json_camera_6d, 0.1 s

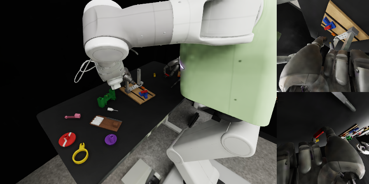R 267 -155 1140, -26 87 42, 51 49 -70, 45, tips -50 -70 199, -49 -127 200, -24 -79 96, -4 -83 91, 16 -88 80. L -38 -63 824, 49 57 66, -40 -53 75, 20, tips -42 79 195, -42 107 195, -25 76 99, -5 79 94, 14 82 85. Camera 564, 0 -82 -57
{"right": {"position": [0.267, -0.155, 1.140], "rotation": [0.818, -0.031, 0.574, 0.512, 0.494, -0.703], "gripper": 0.045, "thumb": [-0.050, -0.070, 0.199], "index": [-0.049, -0.127, 0.200], "middle": [-0.024, -0.079, 0.096], "ring": [-0.004, -0.083, 0.091], "little": [0.016, -0.088, 0.080]}, "left": {"position": [-0.038, -0.063, 0.824], "rotation": [-0.779, 0.626, 0.035, -0.395, -0.533, 0.748], "gripper": 0.020, "thumb": [-0.042, 0.079, 0.195], "index": [-0.042, 0.107, 0.195], "middle": [-0.025, 0.076, 0.099], "ring": [-0.005, 0.079, 0.094], "little": [0.014, 0.082, 0.085]}}

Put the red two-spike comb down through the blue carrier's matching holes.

{"right": {"position": [0.267, -0.177, 1.128], "rotation": [0.820, -0.030, 0.572, 0.509, 0.499, -0.702], "gripper": 0.000, "thumb": [-0.050, -0.070, 0.199], "index": [-0.049, -0.128, 0.200], "middle": [-0.024, -0.079, 0.096], "ring": [-0.004, -0.083, 0.091], "little": [0.016, -0.088, 0.080]}, "left": {"position": [-0.039, -0.063, 0.824], "rotation": [-0.780, 0.625, 0.034, -0.394, -0.533, 0.748], "gripper": 0.023, "thumb": [-0.042, 0.079, 0.195], "index": [-0.042, 0.107, 0.195], "middle": [-0.025, 0.076, 0.099], "ring": [-0.005, 0.079, 0.094], "little": [0.014, 0.082, 0.085]}}
